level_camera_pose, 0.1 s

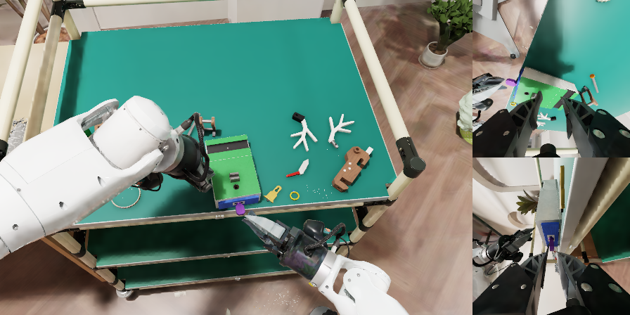R 33 725 284, -83 -4 56, -6 100 -2, 20. L -58 646 369, 33 88 34, -60 -8 79, 34. Camera 746, 1 86 51, 100 -1 0
R508681321417496556494600498020 L485662342533588534440492579034

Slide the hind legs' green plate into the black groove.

L478660342530586541428492569036
